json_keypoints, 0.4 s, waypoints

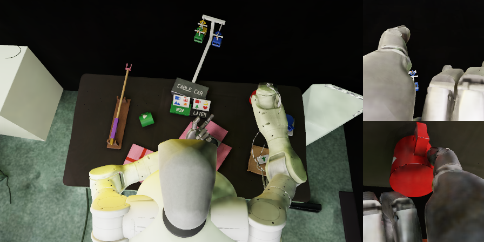R 595 -347 69, 1 1 -100, -82 57 -1, 56, tips -38 -64 203, -35 -130 203, -16 -76 100, 4 -80 92, 22 -87 79. L 417 -73 209, 51 -32 80, 37 -76 -54, 70, tips -44 66 199, -43 149 198, -12 79 98, 5 80 91, 25 86 80. Camera 5 4 1310, 34 2 -94, 4 -100 -1
{"right": {"points": [593.0, -348.1, 188.7, 625.8, -368.8, 69.0, 563.7, -325.7, 68.5], "thumb": [-37.6, -64.0, 203.4], "index": [-35.4, -129.7, 203.2], "middle": [-15.5, -75.7, 99.5], "ring": [3.7, -80.3, 92.4], "little": [22.0, -87.3, 79.1]}, "left": {"points": [355.9, -34.8, 112.7, 433.6, -107.2, 184.3, 400.3, -39.0, 232.8], "thumb": [-43.7, 66.2, 198.8], "index": [-42.7, 148.8, 197.7], "middle": [-12.3, 79.2, 97.6], "ring": [5.3, 80.2, 91.2], "little": [24.5, 85.6, 80.3]}}

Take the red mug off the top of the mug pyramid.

{"right": {"points": [592.4, -347.9, 181.8, 607.7, -356.3, 62.0, 580.6, -337.6, 61.7], "index": [-35.3, -129.3, 203.2], "middle": [-15.5, -75.6, 99.6]}, "left": {"points": [355.9, -35.2, 113.2, 434.3, -108.2, 184.3, 400.0, -38.3, 234.0], "thumb": [-43.7, 66.4, 198.8], "index": [-42.5, 148.3, 197.7]}}
